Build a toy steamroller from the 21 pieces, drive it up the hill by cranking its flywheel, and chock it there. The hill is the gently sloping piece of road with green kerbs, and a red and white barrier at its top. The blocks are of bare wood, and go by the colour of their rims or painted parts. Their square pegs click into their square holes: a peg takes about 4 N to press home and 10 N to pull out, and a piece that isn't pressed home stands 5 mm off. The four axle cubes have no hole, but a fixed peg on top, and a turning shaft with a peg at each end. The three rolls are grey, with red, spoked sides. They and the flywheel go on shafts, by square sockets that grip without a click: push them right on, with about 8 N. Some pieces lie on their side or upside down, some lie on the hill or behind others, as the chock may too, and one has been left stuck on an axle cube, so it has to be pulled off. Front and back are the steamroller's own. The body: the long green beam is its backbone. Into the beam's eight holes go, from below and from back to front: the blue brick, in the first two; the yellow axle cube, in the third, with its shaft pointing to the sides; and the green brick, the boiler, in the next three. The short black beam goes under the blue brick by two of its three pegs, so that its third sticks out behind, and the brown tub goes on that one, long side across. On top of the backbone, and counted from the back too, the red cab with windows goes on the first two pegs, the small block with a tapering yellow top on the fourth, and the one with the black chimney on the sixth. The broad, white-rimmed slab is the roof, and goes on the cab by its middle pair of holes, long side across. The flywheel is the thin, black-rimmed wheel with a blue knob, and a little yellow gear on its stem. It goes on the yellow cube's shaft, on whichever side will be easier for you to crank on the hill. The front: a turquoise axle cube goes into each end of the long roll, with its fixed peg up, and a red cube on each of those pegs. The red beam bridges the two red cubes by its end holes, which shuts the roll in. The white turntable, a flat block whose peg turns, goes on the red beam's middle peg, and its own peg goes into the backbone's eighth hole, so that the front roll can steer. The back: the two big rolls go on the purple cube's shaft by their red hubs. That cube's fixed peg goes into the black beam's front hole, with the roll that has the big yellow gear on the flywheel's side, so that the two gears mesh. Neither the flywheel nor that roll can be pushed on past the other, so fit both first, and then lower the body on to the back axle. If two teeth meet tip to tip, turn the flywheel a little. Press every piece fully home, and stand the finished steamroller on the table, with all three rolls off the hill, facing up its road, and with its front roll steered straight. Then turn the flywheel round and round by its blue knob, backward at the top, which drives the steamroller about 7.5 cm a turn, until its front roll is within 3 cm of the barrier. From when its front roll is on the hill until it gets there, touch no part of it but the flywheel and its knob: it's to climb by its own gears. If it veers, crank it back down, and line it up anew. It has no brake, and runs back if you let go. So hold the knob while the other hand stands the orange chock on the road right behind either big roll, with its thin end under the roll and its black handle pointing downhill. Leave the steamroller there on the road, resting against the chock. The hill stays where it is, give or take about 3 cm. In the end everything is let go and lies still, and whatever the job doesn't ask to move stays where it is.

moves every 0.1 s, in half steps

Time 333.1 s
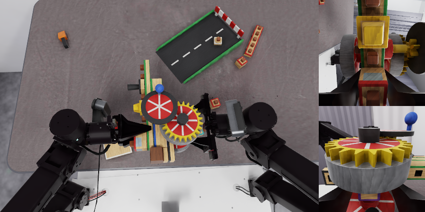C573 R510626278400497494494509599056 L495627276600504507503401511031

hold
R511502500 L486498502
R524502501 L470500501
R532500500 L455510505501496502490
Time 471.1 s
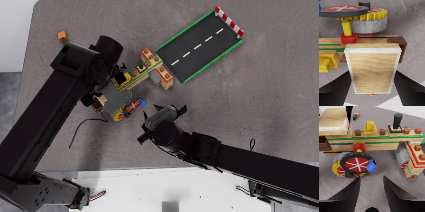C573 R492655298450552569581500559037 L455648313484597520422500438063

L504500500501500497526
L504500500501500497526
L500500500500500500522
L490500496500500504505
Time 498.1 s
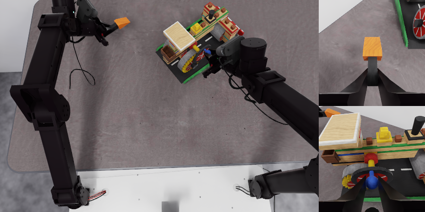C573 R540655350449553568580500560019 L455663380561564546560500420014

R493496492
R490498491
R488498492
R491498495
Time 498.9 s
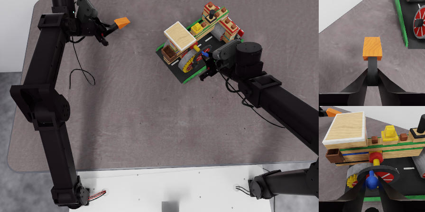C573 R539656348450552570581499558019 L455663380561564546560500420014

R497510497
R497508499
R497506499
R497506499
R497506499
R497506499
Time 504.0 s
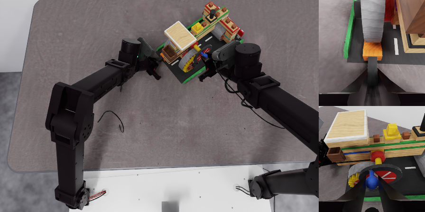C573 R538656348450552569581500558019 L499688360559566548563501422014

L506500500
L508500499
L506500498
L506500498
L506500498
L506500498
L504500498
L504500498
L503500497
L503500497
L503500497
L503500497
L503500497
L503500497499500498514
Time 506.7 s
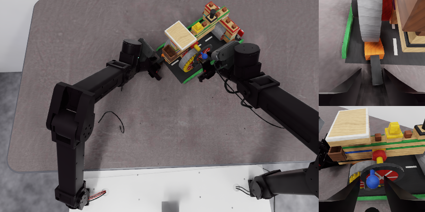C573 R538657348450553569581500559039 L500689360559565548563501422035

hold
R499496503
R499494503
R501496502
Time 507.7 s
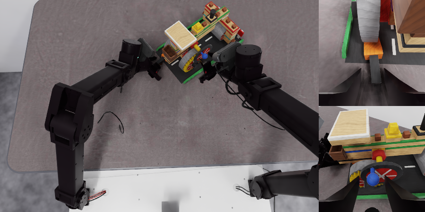C573 R540655346451552570581499558040 L499686358559565548562500422035

R538444446 L463440472
R538438439 L452434468
R528450447 L456436466
R518464460 L463440468
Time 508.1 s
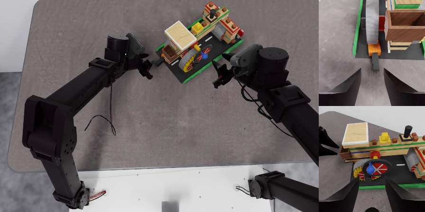C573 R546643337451550571582498558040 L491672353559564549563501422035

R508488477 L474458474
R502496488 L481468480
R498502494 L488490487
R498500494 L494500491
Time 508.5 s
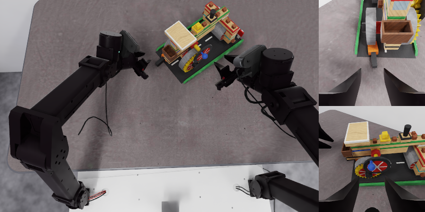C573 R547642335451552570581499558040 L489666350559564548563501422035

R498500496 L498506494
R498500496 L497504497
hold
hold
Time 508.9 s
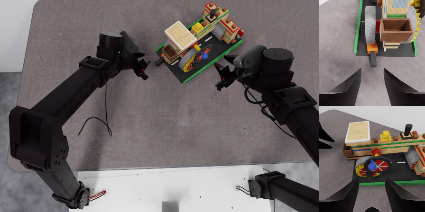C573 R547642335450552569581500559040 L489666350559565548562501422035

hold
hold
hold
hold
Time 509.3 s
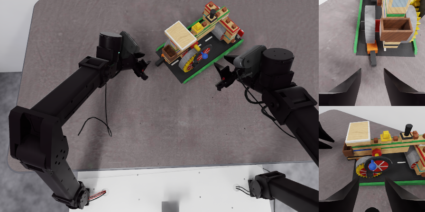C573 R547642335450552569581500559040 L488667350559565548562500422035

hold
hold
hold
hold
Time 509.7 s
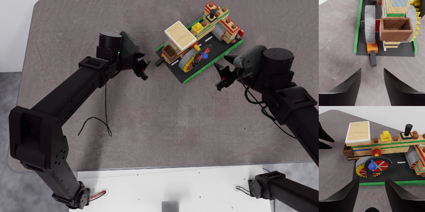C573 R547642335450552569581500559040 L488667350559565548562500422035

hold
hold
hold
hold
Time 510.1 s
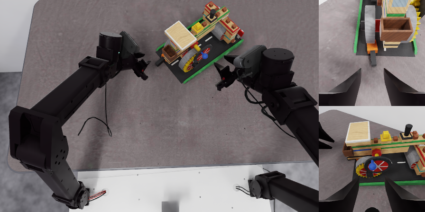C573 R547642335450552569581500559040 L488667350559565548562500422035

done
